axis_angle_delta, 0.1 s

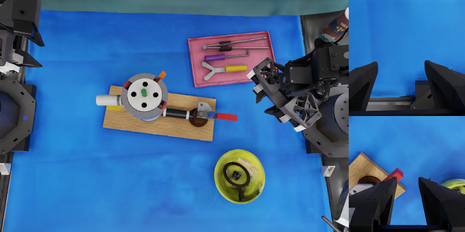R 10 -216 156, 0 1 -100, -78 -63 -1, 23. L 120 303 163, -1 -25 -97, -100 -2 2, 47. Camera -129 7 668, 21 -3 -98, 1 -100 3

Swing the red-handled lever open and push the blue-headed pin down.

right position: 0.1 -0.3 -0.7; rotation: -0.92 -0.01 0.40 1.5; gripper: 2.4
left position: 0.0 0.0 0.0; gripper: 4.7
